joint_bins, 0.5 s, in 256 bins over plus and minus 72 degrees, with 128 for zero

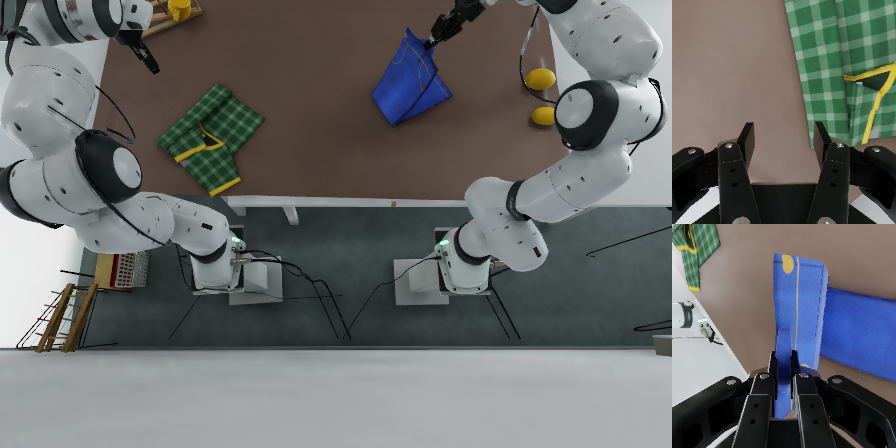R joints -62 23 70 -103 19 98 -28, 524 -250 230, -30 61 -74, 43 -61 -67, 12. L joints -21 -19 29 -125 9 109 59, 454 541 227, 0 1 -100, -78 -63 0, 51. Camera -237 15 1139, 25 0 -97, 1 -100 0

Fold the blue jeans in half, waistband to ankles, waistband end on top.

139 148 110 139 115 131 121 0 128 128 128 128 128 128 128 148
